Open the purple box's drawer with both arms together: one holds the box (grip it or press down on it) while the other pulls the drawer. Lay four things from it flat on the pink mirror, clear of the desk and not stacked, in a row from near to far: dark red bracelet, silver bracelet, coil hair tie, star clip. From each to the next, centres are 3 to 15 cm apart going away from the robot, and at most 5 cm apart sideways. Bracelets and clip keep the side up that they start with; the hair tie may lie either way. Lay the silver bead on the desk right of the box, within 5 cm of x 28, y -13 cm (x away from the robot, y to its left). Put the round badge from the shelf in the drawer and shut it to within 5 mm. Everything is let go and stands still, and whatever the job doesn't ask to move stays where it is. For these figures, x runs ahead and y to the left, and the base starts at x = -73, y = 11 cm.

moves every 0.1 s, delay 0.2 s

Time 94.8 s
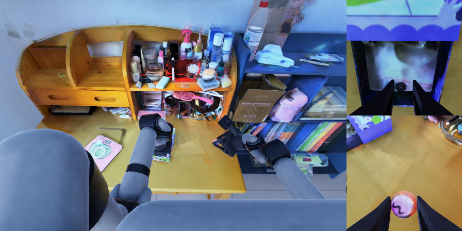C545 R545649357444567549566499575032e590603248 L487665350502599513599499487023e472604272

hold
L498499500500499500495
L498500500500499500495
L498500500500500500495
L499499501500500500495
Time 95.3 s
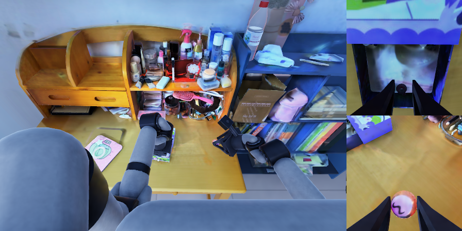C545 R545649357444567549566499575032e590603248 L486665351502599512599500487020e472604273

L499499501500500500495
L499500500500500500495
L498500500500499500495
L498500500500499500495
L498500500500500500495
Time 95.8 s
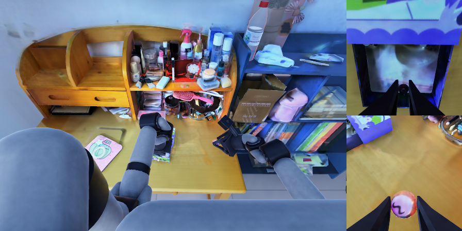C545 R545649357444567549566499575032e590603248 L486665351502599512599499487012e472604273

L498499501500500500509
L498499501
L499496501502500500500
L499492501504500499500
L499484502509503498500
